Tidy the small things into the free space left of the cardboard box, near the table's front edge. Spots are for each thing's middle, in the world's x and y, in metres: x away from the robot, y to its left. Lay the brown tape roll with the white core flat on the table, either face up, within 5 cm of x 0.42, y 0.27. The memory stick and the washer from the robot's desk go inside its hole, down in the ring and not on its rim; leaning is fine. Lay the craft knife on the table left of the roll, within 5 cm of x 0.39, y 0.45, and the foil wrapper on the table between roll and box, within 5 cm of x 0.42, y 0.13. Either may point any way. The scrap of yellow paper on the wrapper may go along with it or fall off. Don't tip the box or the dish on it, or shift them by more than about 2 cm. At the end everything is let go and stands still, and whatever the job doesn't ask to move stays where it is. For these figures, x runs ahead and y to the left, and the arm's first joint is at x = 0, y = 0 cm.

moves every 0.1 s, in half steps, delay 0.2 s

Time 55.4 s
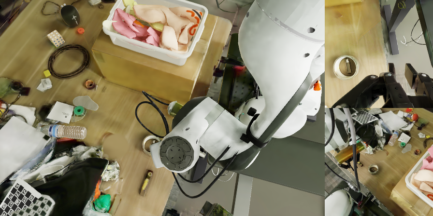C567 R521690295520593530586498449022e569538325

R574482484508506500500
R564488486506506501500
R543492490504506503500
R532496492
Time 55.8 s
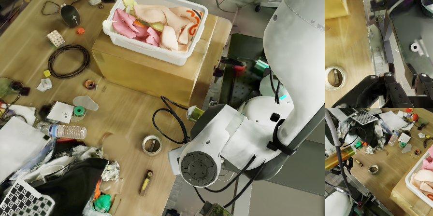C567 R534687293524591535585498447022e574536325

R527498495
R525500495
R522500492
R517500487
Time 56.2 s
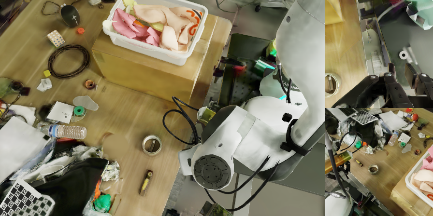C567 R540687294525590536584499446022e576535325

R513502486
R511504484
R511506484497502506500
R509506483495502505500
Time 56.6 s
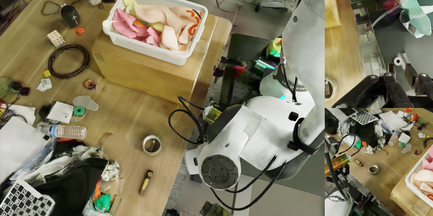C567 R544687295525589537584499446022e577534325

R503506482495502505500
R497504483495502505500
R491502482495500507500
R492502480495500507500
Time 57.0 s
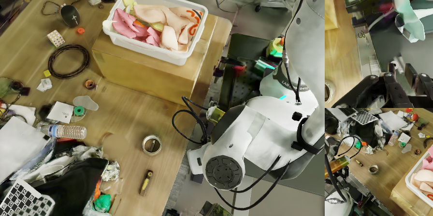C567 R546687295526589537584499445022e578534325

R492502480495500507500
R491502482495500507500
R492502486495502505500
R493502493
R494502497
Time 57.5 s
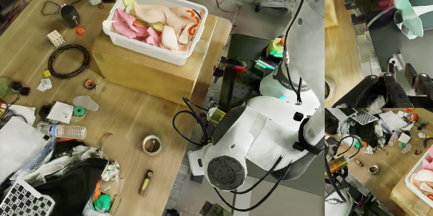C567 R545688293524590535584499445022e578534325

hold
hold
hold
hold
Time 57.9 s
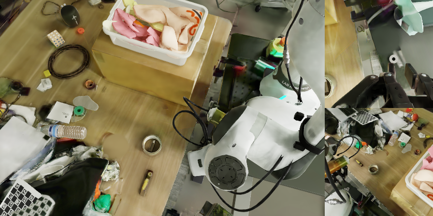C567 R544688292523591535583500445022e578534325

hold
R507516507500498500515
R510530514500498500515
R514544521502498500513
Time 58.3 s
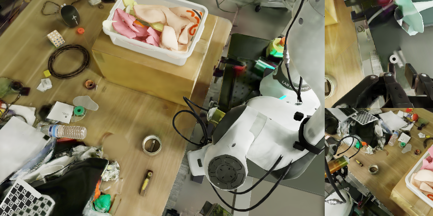C567 R545688293523591534583500445029e578534325

R512552523502498498505
R506546520
R503544517
R499540514
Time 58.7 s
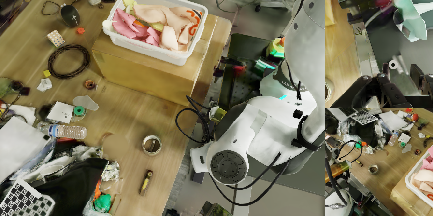C567 R547693295524591534583499445038e577535324

R500536512
R498534510
R499532508
R497530506
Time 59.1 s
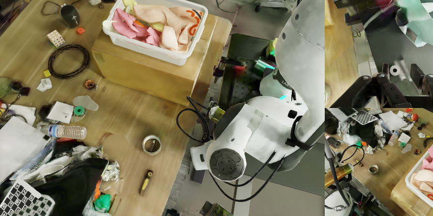C567 R548697297524591534583499444038e574537322

R497524506
R497524506
R495524505
R495522503
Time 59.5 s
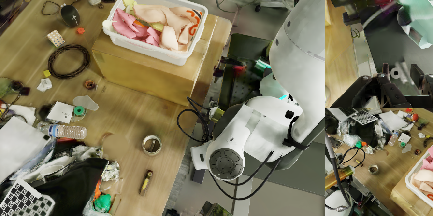C567 R549699298524591534583499444038e572538321

R495518503
R496514501
R494512501
R494510501
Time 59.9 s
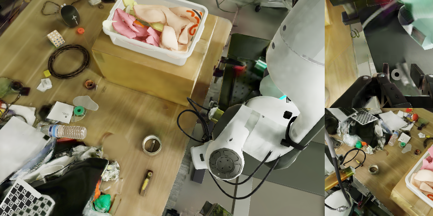C567 R549701298524591534583499444038e571539321

R494510501
R494510501
R494508499
R494506497
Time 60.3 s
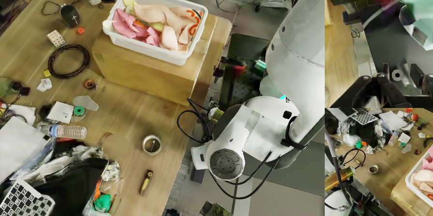C567 R549701298524591535584499445038e571539320

R494502497
hold
hold
hold
